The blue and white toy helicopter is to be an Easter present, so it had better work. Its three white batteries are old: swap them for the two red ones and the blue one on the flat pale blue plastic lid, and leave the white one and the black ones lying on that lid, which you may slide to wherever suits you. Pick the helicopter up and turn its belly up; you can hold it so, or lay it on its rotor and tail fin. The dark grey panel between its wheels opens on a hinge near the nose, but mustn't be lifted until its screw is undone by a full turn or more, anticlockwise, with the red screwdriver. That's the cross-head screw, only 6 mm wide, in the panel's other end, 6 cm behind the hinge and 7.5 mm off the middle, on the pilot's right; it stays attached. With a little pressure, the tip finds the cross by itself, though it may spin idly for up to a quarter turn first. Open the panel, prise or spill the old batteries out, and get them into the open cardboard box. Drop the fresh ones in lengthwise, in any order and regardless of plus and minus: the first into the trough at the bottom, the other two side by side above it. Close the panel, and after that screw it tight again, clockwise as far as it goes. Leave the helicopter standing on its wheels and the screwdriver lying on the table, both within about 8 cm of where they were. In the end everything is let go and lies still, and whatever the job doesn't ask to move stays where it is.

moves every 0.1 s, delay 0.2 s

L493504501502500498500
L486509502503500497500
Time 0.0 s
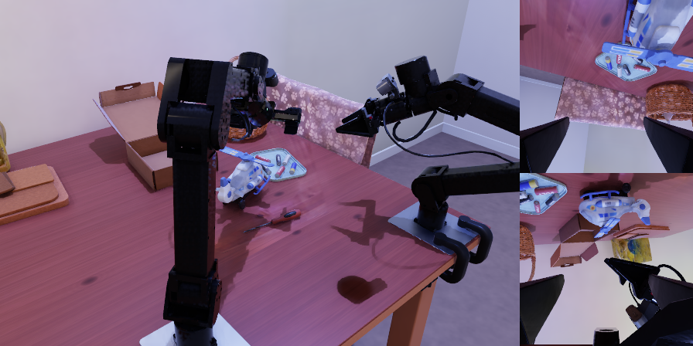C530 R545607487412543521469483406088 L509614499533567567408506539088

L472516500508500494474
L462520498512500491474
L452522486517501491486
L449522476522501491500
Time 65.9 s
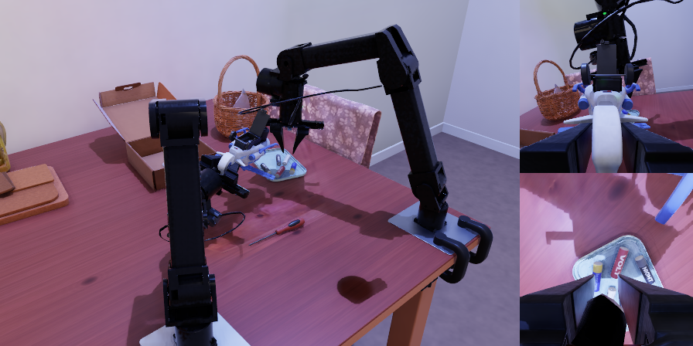C530 R517642521498600501401498517024 L488627486551495586584523451024

R499508506501507499500
R500502504501503499500
R503501503
R503500503
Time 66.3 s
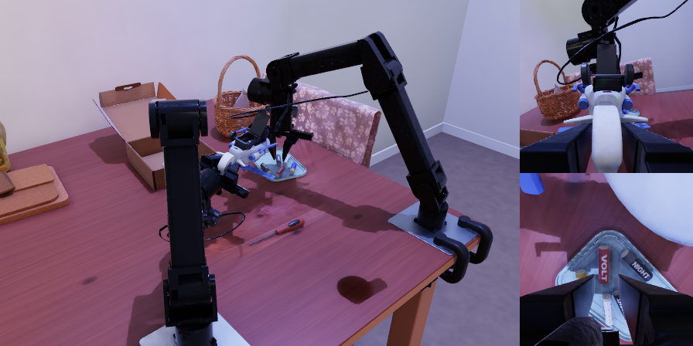C530 R513648524498600499407499538024 L488627486551495586584523451024

R504500503
R504500502
R503500502
R502500502
hold
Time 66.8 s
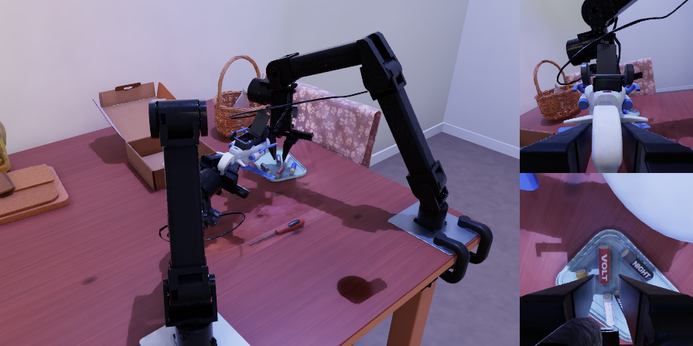C530 R513648524499600499407500538024 L488627486551495586584523451024

hold
hold
hold
hold
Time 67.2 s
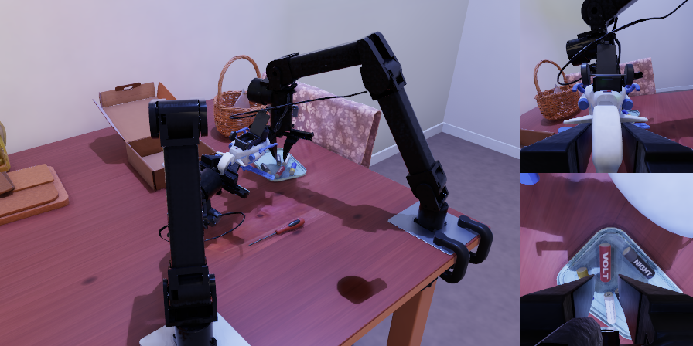C530 R514649524500600500408500538024 L488627486551495586584523451024

R500504500
R500508500
R500516500
R500521500
R499521501
R498517501
R498511501
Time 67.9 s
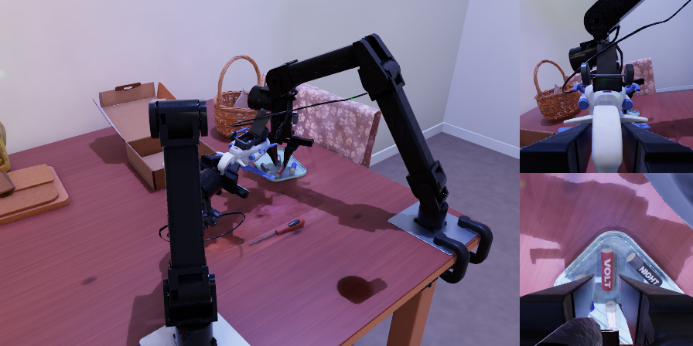C530 R514654524500600499408501538024 L488627486551495586584523451024

R499507500
R500504500501500500482
R500502500501500500482
R499501500500500500491
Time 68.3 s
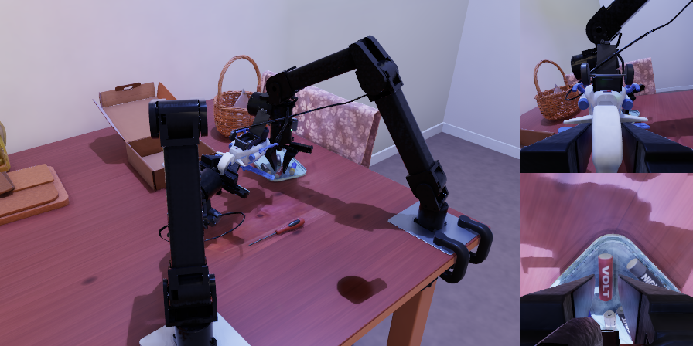C530 R514658524500600500408500538016 L488627486551495586584523451024

R499501500500500501494
R499501499500500501494
R499501499500500500494
hold
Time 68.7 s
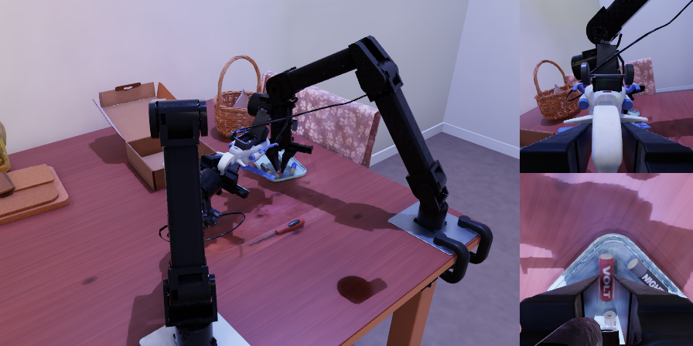C530 R514658524500600500408500538013 L488627486551495586584523451024

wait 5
R500496500
R501493500
R506482498
R511471496501500501490
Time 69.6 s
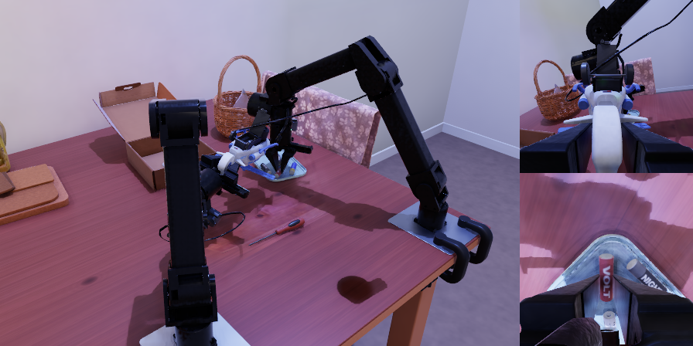C530 R514658524500600500408500538013 L488627486551495586584523451024

R517458486503502503490
R522454477505503503490
R519452465507504504490
R514452459508506505490
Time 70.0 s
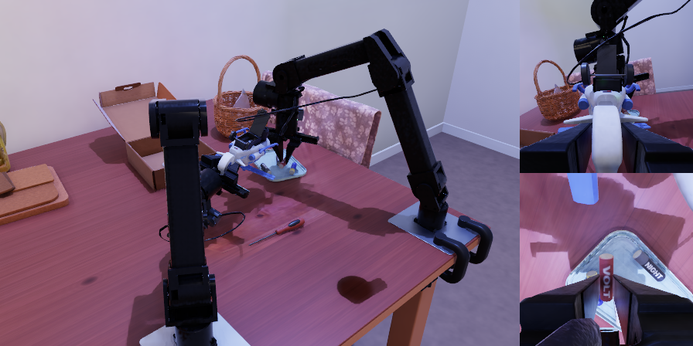C530 R518647521497600503408497539013 L488627486551495586584523451024

R502450457508507506490
R493450459508507507490
R481451462507507508490
R473451464506507508490
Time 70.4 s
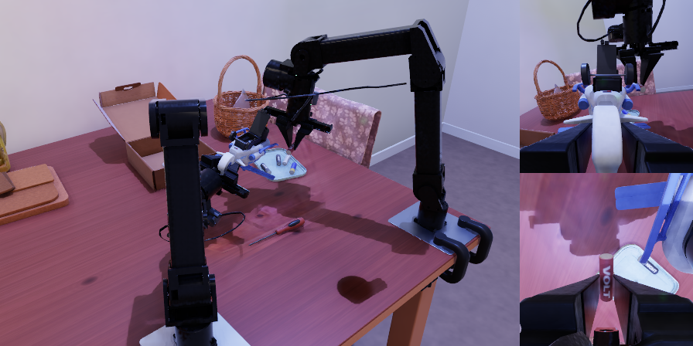C530 R519627503489598514411484543013 L488627486551495586584523451024

R468459472505507507490
R467467479504506505490
R471480493503505503490
R476488502502504501490
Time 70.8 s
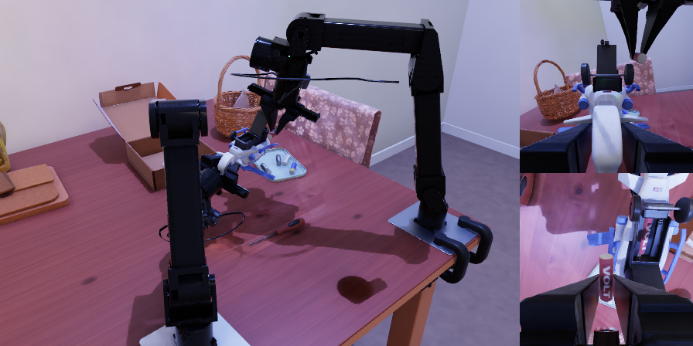C530 R504611490479596521416472547013 L488627486551495586584523451024

R486495508502502500490
R492498509
R498497507
R501497505
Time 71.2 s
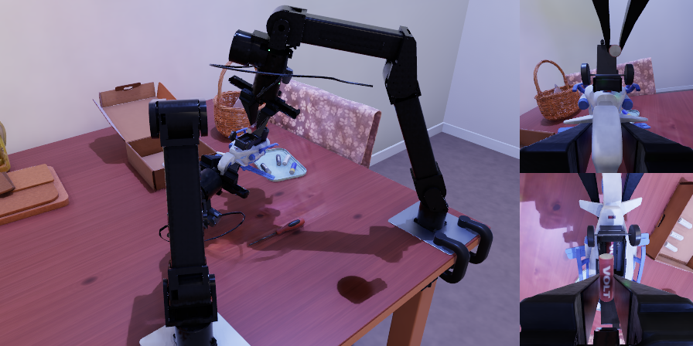C530 R497609490478595522418470549013 L488627486551495586584523451024

R503497503
R503497503
R503497503
R503497503
R502497502
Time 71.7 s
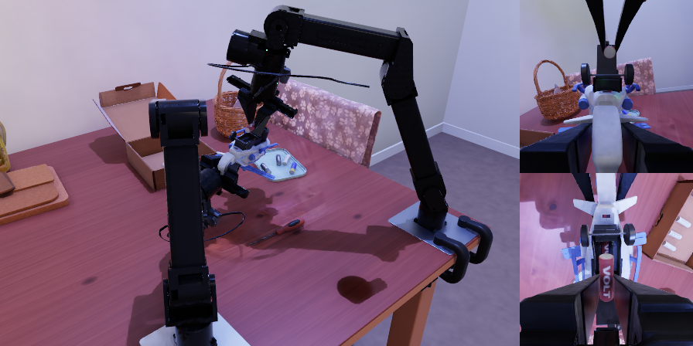C530 R496609491478595523418470549013 L488627486551495586584523451024

R502498501
R501498501
hold
hold
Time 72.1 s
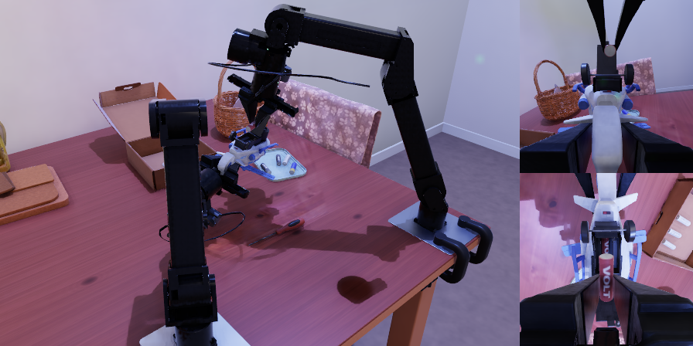C530 R496608492479595523418469548013 L488627486551495586584523451024

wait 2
R499503500
R498506500
R496512500
R494515500
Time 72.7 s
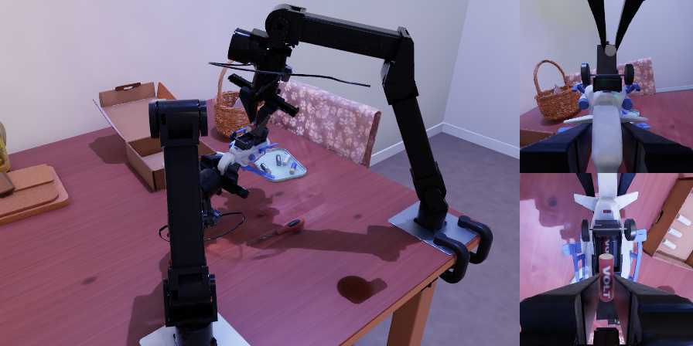C530 R497609492479595523418470548013 L488627486551495586584523451024

R494514500
R494511499
R495507498
R495504496
